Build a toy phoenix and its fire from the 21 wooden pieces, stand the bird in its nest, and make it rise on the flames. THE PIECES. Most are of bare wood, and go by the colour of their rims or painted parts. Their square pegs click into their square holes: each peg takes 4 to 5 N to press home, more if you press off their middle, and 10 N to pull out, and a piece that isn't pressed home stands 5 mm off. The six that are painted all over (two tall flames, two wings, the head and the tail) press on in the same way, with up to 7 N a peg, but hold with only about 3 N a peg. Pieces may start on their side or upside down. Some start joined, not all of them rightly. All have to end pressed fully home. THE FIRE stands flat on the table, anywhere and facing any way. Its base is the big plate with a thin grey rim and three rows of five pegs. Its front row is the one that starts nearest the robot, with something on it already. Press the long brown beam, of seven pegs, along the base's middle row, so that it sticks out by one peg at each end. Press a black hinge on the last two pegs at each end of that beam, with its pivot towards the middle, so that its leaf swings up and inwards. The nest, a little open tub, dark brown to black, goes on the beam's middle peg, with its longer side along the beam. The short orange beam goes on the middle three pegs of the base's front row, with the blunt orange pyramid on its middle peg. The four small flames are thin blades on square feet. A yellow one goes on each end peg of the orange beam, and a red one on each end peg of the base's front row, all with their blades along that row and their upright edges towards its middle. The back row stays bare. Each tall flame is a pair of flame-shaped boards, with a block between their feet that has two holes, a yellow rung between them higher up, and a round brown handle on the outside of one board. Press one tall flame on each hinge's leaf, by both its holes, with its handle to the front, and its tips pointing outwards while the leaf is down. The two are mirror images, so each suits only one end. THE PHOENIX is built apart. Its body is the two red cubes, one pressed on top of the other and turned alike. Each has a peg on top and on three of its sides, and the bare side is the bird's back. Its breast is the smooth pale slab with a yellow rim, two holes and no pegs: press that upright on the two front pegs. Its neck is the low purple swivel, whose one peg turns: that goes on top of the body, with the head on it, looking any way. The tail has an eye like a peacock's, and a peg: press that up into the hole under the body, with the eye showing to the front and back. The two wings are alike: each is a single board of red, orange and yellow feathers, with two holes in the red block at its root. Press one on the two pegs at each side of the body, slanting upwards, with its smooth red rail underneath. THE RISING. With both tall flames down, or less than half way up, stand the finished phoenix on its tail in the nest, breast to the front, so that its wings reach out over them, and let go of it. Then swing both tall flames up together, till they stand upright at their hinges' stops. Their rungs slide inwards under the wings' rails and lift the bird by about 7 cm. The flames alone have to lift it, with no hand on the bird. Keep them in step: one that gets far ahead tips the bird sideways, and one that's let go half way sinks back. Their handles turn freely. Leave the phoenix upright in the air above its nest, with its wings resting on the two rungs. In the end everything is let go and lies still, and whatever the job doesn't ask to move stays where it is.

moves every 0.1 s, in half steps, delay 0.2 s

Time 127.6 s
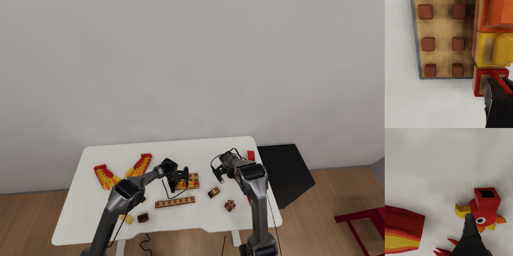C551 R552756363522597513451500587047 L471758348500600500508500400005

R499520508
R500516506
R500510506
R500506506
R500504506
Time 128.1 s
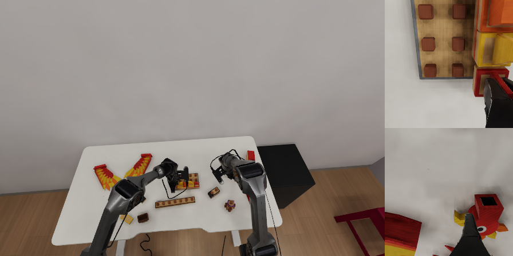C551 R552759364522597513449499586047 L471758348500600500508500400005

R500504506
R500502506
R498502504
hold
hold
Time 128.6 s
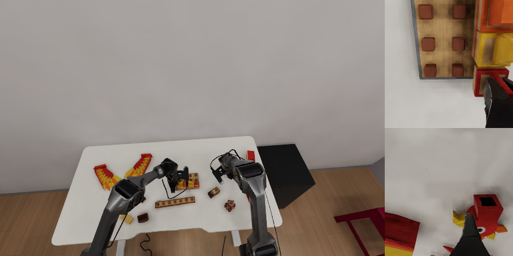C551 R552759364522597514449499586047 L471758348500600500508500400005

hold
hold
R504516502498502500500 L506502498
R508532505 L510504499
R508530503 L510502499
R508528503 L508502501
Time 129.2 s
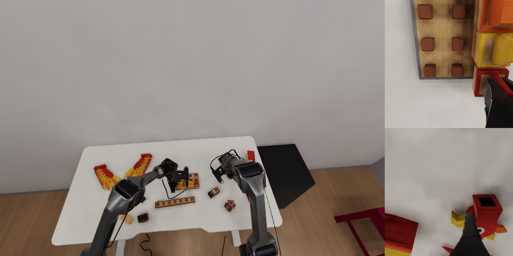C551 R552762365523597513449500586047 L471758347500600500508500400005

R510526505 L506500502
R509524507 L504500504
R509522507 L504500504
R510518505 L504500504
R508514505
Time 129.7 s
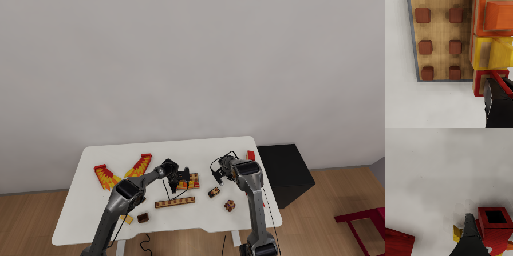C551 R553768365523597513449501586047 L472758347500600500508500400005

R506508502 L502502500
R506502502 L502506500
R506500502 L502510498
R504500502 L500514498
R504500500 L500510498
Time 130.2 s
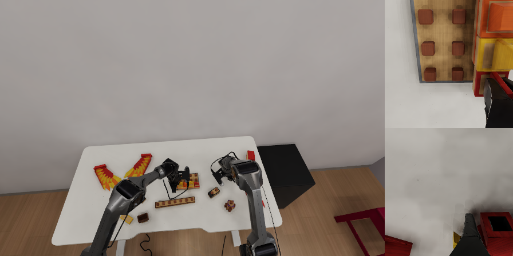C551 R553769366523597513449501586047 L472759348499600500508500400005

L500508500
L500508500
L500508500
L500508500
L500508500
L500508500
L500508500
L500508500
L500508500
R500500500500500498460 L500496502
R500500500500500498460 L500488504498498500496
R500500500500500500467 L500482504
R498500500500500500474 L500482504
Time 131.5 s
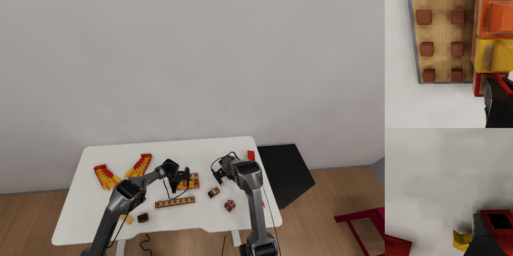C551 R554769366523596513450500586027 L472759348499600500508500400005

R498500500498500500474 L498484504
R498500498498500500474 L498486502
L498490502
L498494502
L498496500
L498498498
L498504500
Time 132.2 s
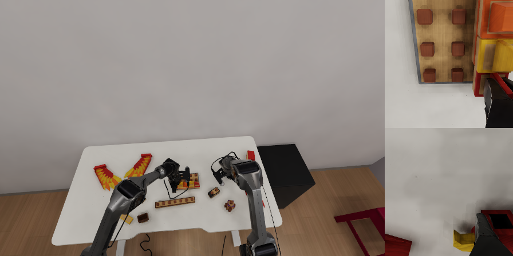C551 R554769366523596513449500586027 L472759348499600500508500400005

L498508500
L496504498
L496496498
L496496498
L496498498
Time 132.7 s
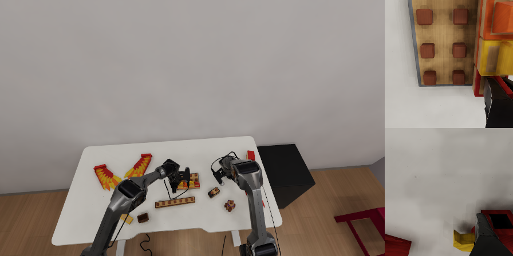C551 R554769366523596513450500586027 L472761348499600500508500400005

L496496498
L496496498
L496498498
L496498498
L496498498
L498498498
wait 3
L494516494498500502496
L491532487496500504496
L486542479492500505496
L480550470487500507496
L475558462485500511496
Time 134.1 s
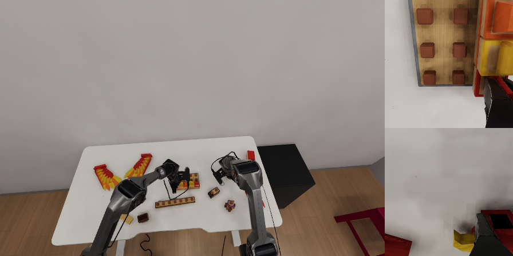C551 R554769366523596513450500586027 L472761348500600500509500400005

L471564456483500513496
L473562458483500511496
L473560460485500511496
L475558460485500511496
L475560460485500511496
L486536477489500507496
L496510496498500502496
L498506498
L500502502500500500496
hold
hold
hold
L500504500
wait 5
R500478500 L500502500500500500518
R500456500 L500500500500500500518
R498428504506496502490 L500498500500500500512
R495412508514490503490 L500490502
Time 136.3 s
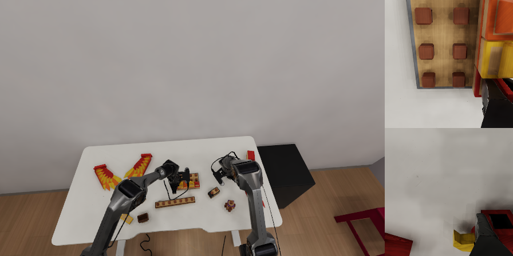C551 R554767366523596512450501586027 L472763348499600500509500400021

R496422504514490503490 L500490502
R492422501518480501490 L500468502
R486416503526472502490 L500444502
R480412504530462500490 L504418494500494494500
R474414504532458501490 L513398489499486488500
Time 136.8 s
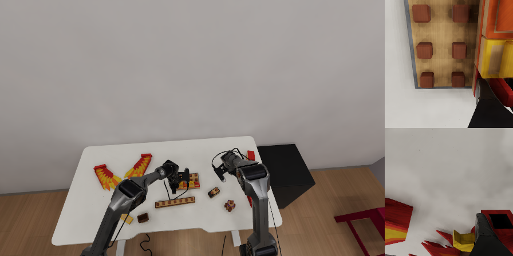C551 R553751367520595524444491582027 L471762347499600499509499400022

R468424497530456500490 L522406478494476479500
R464430493528456500490 L525424466488468477500
R459438485526454500490 L527440460482462474500
R455442480526452500490 L529446458480462474500
R452448474524452500490 L531448460478462474500
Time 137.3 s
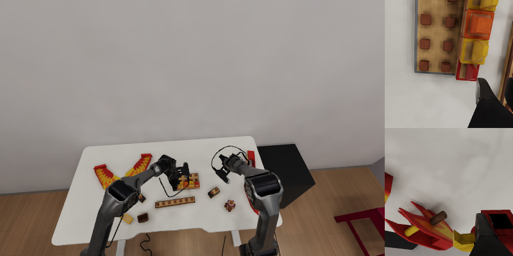C551 R548735366510588546424477561027 L475747344512599495524492403022

R450452470524452502490 L533446463478462474500
R447458464522450502490 L535444465478462476500
R445462458522450502490 L537444465476462476500
R444466449520450502490 L537442467476464476500
R442470445518450503490 L537442469474464474500
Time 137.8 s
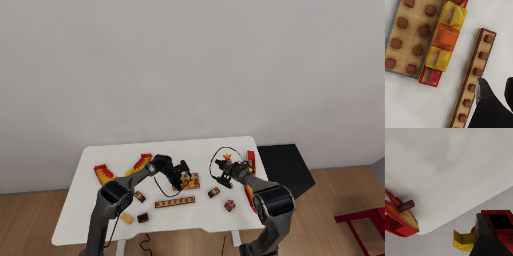C551 R540726360493581559410469530027 L482738337530594486546472416022

R441474437516448505490 L536440471474466474500
R439478431514448505490 L536438473474466474500
R438484423509448507490 L536436475474468476500
R438490417507450507490 L538434475472468476500
R455494438506464506490 L526448482479478482500
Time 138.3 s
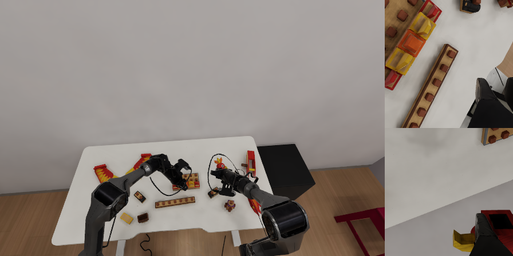C551 R530721348471574561406467495027 L490729332550584480558450436022

R457496436504466506490 L525450484481480482500
R458498428506462506490 L525446484480478480500
R461500433504466506490 L523452484481482482500
R462502427504464506490 L527446484479482482500
R462502425502464506490 L527446484477482482500
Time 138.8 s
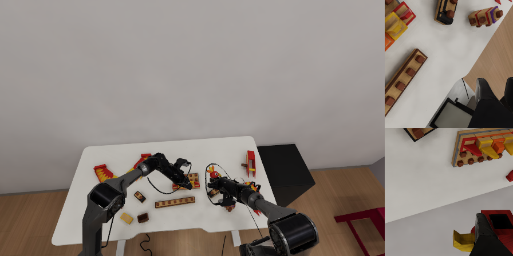C551 R522720335455571555411464473027 L495721330563574478560435454022

R466502429502466504490 L525448486479482482500
R471502437502470504490 L529450486479484482500
R476502446500476504490 L533454485479486482500
R480502452500480506490 L533456485481488482500
R483502461500484504490 L527464484485492487500
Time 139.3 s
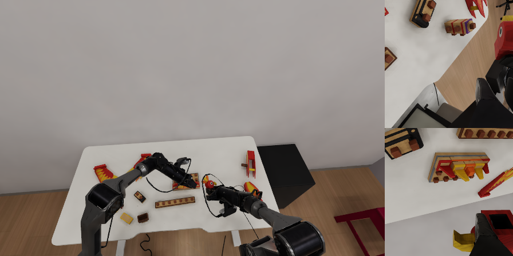C551 R517721325445569547418463457027 L501715329573564477558423472022

R488502471500488504490 L526478482491498491500
R491500481500492504490 L524490480494502496500
R493500485500494504490 L524496480
R493500487 L524498482
R495500488 L523498486
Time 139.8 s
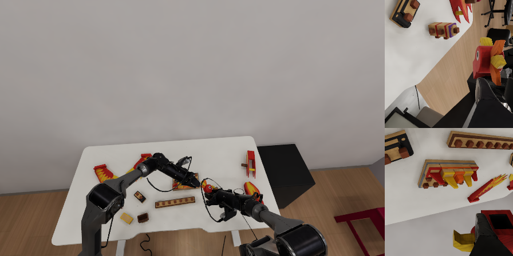C551 R515721321441568544421463452027 L505713328578558476555419480022

R495500488 L523496490
R497500492 L519494491
R496498494 L515490493
R498498498 L512488495
L510488497
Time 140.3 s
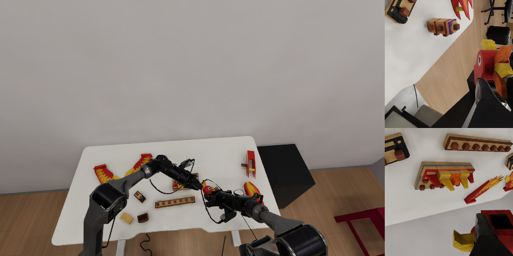C551 R515721320440568542422461451027 L507714326577558474555419481022

L508488497
L508488497
L508486497
L508488497
L506488498
L502490500
L500492500
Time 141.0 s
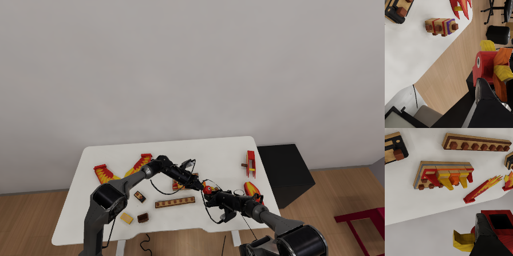C551 R515721320440568542422461450027 L509714325577558474554418481022

L500494500
hold
hold
hold
hold
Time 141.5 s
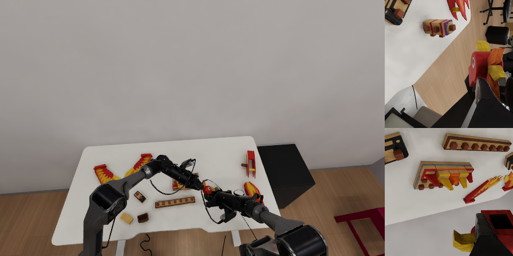C551 R515721320440568542422462450027 L509713325578558475554418480022

L512510497498502500527
L523518494498502500527
L527522492496502500513
L525526492
L519524493
L516522495
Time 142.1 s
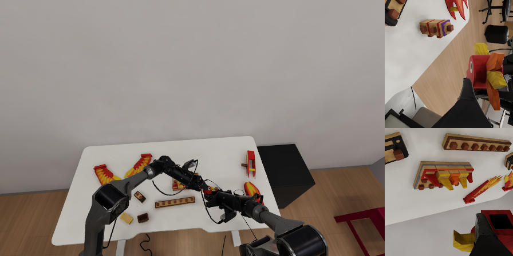C551 R515721320440568542422462450027 L512714324578557474553418480048

L516520497
L512518499
L510518497
L510518497
L512518497
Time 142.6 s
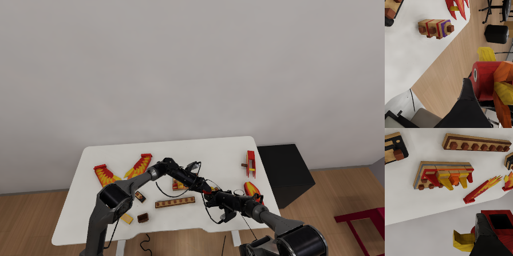C551 R515721320440568542422462450027 L515716324578557473553418480048

L508516499
L504512498
L500510500
L500510500
L500510500
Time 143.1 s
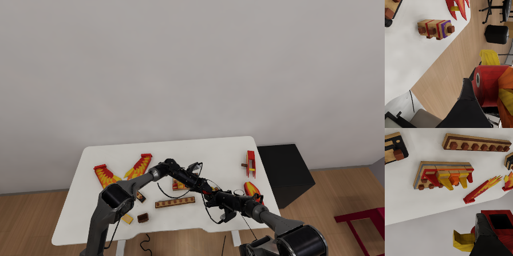C551 R515721320440568542422462450027 L516718323578557473553418481048

L500510500
L500508500
L500504500
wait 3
L500500498500500500460
L500500498500500500460
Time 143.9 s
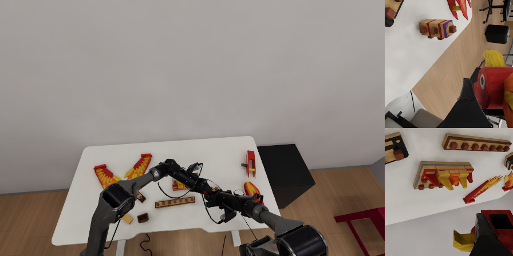C551 R515721320440568542422462450027 L516718323578557473554418481048

L500500500500500500468
L500500498500500500474
L500500498500500500474
L500500498500500500474
hold
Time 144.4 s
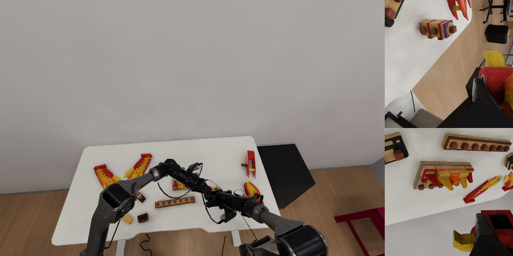C551 R515721320440568542422462450027 L516719323578557473554418481028

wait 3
R500500500498500498514
R500502502498500498513 L500500500
R500500504500502498511
R500500506 L498498502
R512486499
R525472490
R532466480496508506500
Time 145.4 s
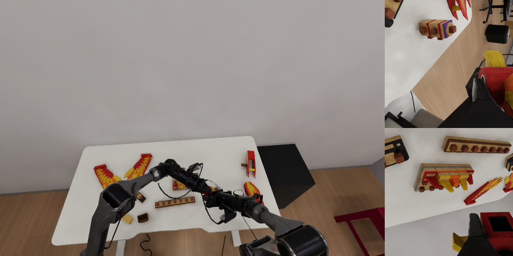C551 R515720319440568542422462451039 L517719323578557473553418480028

R532466476491514511500
R528468476490522519500
R524470478492526523500
R527460488509526519500 L513496517508502497490
R530448500523524512500 L529494534519506493490
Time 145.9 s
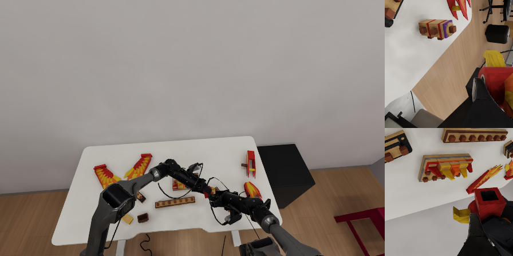C551 R521712317440563549420455460039 L517719323578557473553418480028

R537442513529526508500 L548494548533510491490
R544440524529532508500 L558498551543514489490
R551440534525538510500 L563500545547516490490
R555440539523542512500 L563502541549518490490
R542462529513530509500 L544504528535512493490
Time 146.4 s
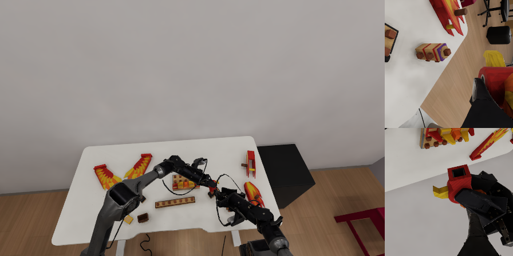C551 R527699319446546570417457464039 L525717332580556480546420462028

R546460532511532511500 L542504521535512495490
R551452536511534513500 L546504522537514495490
R540458529509528513500 L539504517533512495490
R549456534509534515500 L543504513535512495490
R555454539507538517500 L547506514541514495490
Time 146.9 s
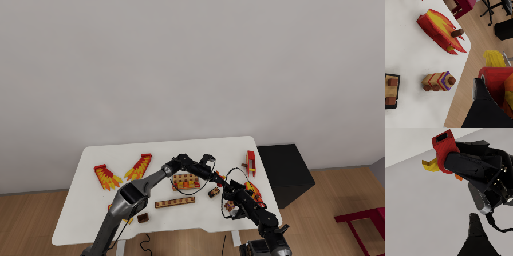C551 R536690326459536584414454478039 L534717337581556485537429440028

R567450543506544521500 L553508512546518496490
R573452542504546522500 L556510506548520496490
R573464540500546524500 L552514498550520496490
R573474540496546524500 L551518494550520498490
R571484536492544523500 L547522488550522500490
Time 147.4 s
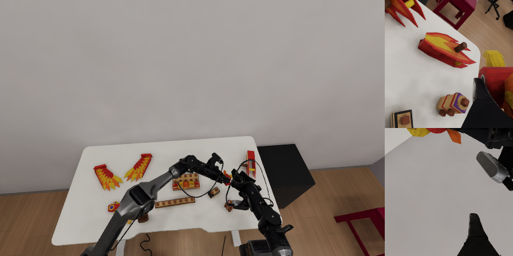C551 R548681333480528594418443499039 L543719339582557490527447419028

R572490534490544523500 L544524481548522502490
R568498529486542523500 L536530471548524506490
R564504527486542525500 L533534465546526508490
R562514525484542527500 L524544454543528511490
R558520523482542527500 L514556445541530515490
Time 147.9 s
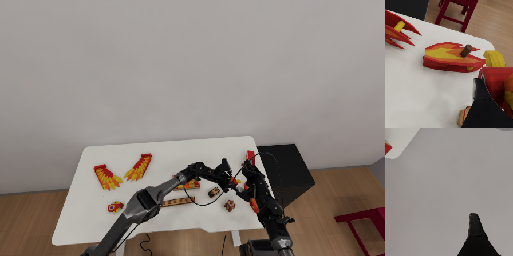C551 R561679339503533594431432526039 L551724334580560495512475404028

R553526518480540524500 L499564438535530519490
R547528514480538524500 L487560435531530518490
R533524509484528519500 L488538451523522514490
R530530506482526519500 L494534475516512505490
R532536507480530520500 L500540494510504501490
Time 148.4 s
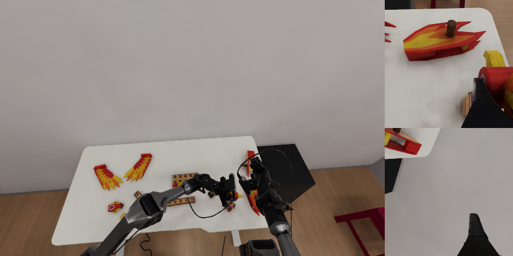C551 R571683343520547586453427550039 L550737321571570492493495400028

R532544505476534522500 L502530502506500498490
R530548500474536522500 L504520500
R524552496472536522500 L502512498
R519554493470534524500 L502506500
R513558491470534524500 L502506498
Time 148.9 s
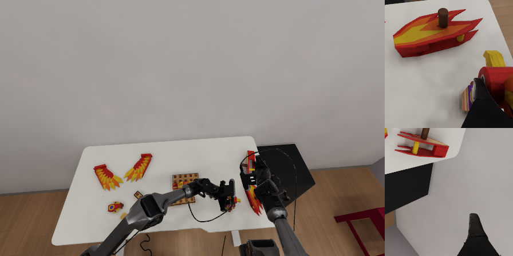C551 R576692343530563572475432569039 L550741320570571493491499400028

R507560489468532524500 L502506498
R501556486470528520500 L502506498
R499548486472526518500 L502504496
R497540486477522514500 L502502496
R497528490485514509500
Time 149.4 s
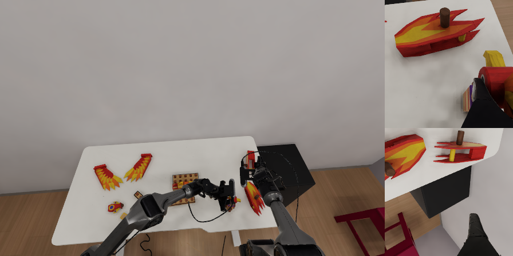C551 R578703341532580550500447585039 L550741321571571494492500400028

R497522492487512507500
R496520494489510507500
R494520494487510507500
R494520494487510507500
R495520492487510507500
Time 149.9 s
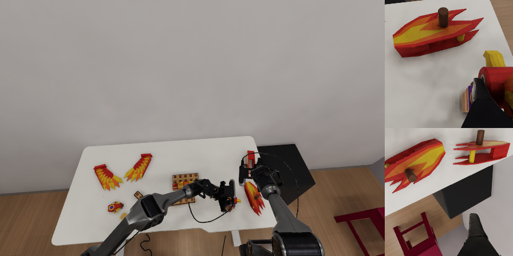C551 R577708339532586540510455589039 L550741320570571493491499400028

R495518492489510507500
R494514496494506506500
R496508498496504502500
R498504500
hold
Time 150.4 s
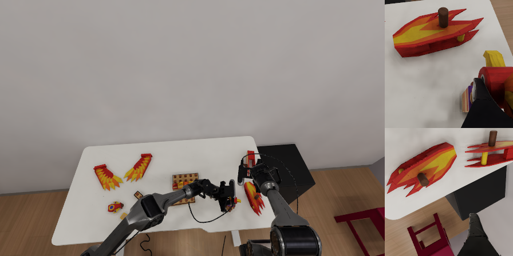C551 R577710338530589534516460590039 L550741320570571493491499400028

hold
hold
hold
hold
hold
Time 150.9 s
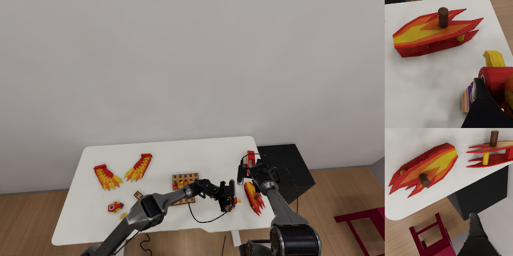C551 R576711338531589533517461591039 L550741320570571493491499400028

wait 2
L496504504
L493508507502500502490
L493508507
L495504508
L497500508
L497498508
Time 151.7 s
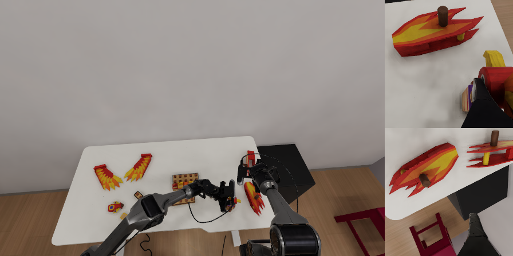C551 R576711338531589533517461591039 L550742320570571493491500400028

L497498508
L498500506
L496504506
L496506506
L496510506
L496508506
L496506506
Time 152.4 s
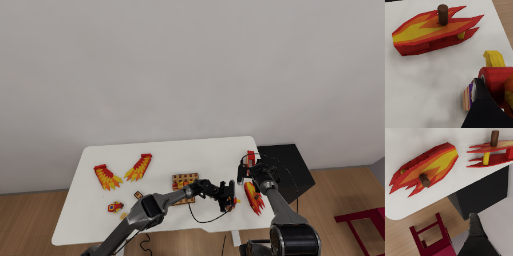C551 R576711338531589533517461591039 L550743320570571494490500400028

L496504506
L496504506
L496504506
L496504506
L496504504
L498502504
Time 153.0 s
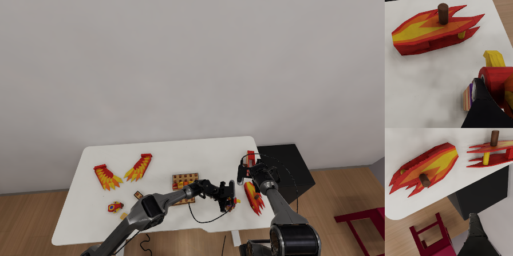C551 R576711338531589533517461591039 L550743321570571494491500400028

hold
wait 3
L494520502500494502490
L490540503502488506490
L486546499501484508490
L483550491499484510490
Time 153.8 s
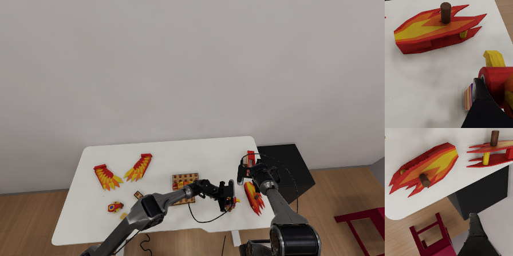C551 R577711338531589533517461591039 L550743322571571496494501400028

L488540477495506510490
L488542471491526509490
L490538475493538509490
L489534481495542508490
L485536489497524508490
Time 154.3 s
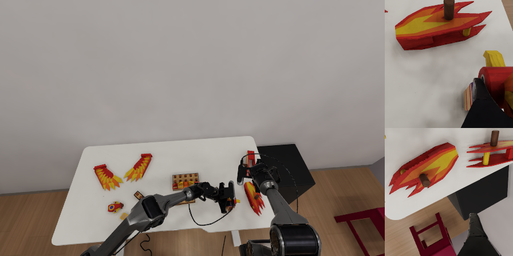C551 R577711338531589533517461591039 L550745321570571494492500400028

L480538498501504508490
L471562488499494516490
L460584475494492522490
L450604468492498525490
L439624461492504529490
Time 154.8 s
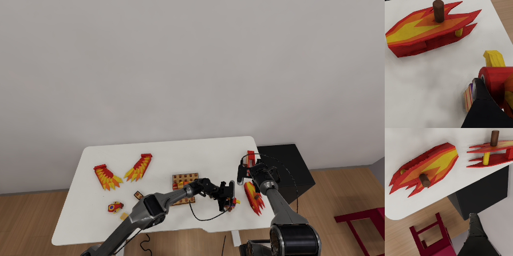C551 R577711338531589533517461591039 L550745321569571491487501401028

L443618463492508529490
L445614463492508527490
L445614463490510527490
L445616463492510527490
L456590470492508521490
